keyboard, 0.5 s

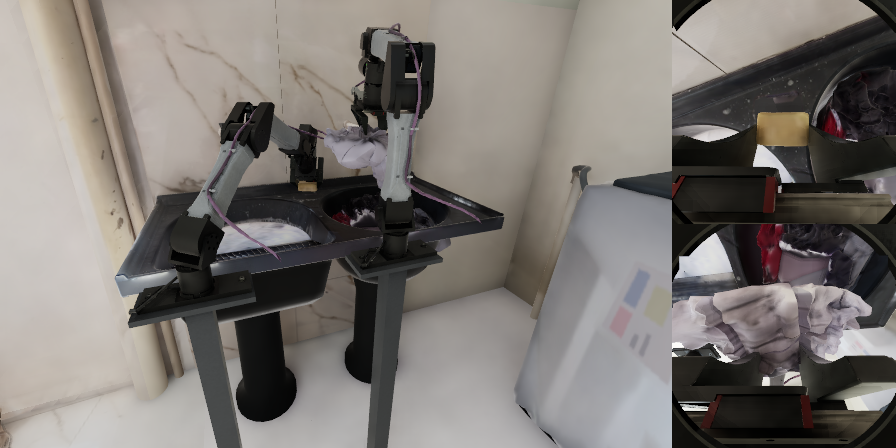R 108 123 920, -6 97 22, 97 0 26, 47. L -108 328 1126, 2 61 79, 100 1 -3, 71. Camera 384, 0 40 92, 100 0 0

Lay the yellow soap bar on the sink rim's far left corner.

R> x43 L> r1 w1 x41
